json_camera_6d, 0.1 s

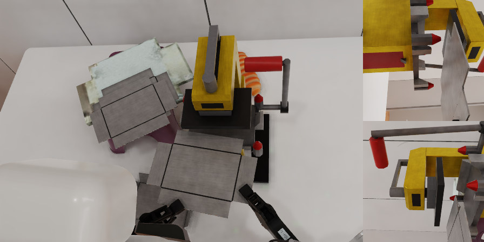R 114 125 677, -56 -68 47, 22 42 88, 2. L -5 155 693, 81 -58 7, -22 -43 -88, 2. Camera 859, -21 -48 -85
{"right": {"position": [0.114, 0.125, 0.677], "rotation": [0.796, -0.599, 0.090, 0.220, 0.424, 0.878], "gripper": 0.002}, "left": {"position": [-0.005, 0.155, 0.693], "rotation": [-0.536, -0.697, 0.476, -0.225, -0.425, -0.877], "gripper": 0.002}}

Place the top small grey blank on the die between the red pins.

{"right": {"position": [0.130, 0.085, 0.691], "rotation": [0.758, -0.641, 0.118, 0.224, 0.425, 0.877], "gripper": 0.000}, "left": {"position": [0.014, 0.121, 0.702], "rotation": [-0.584, -0.659, 0.474, -0.220, -0.433, -0.874], "gripper": 0.000}}
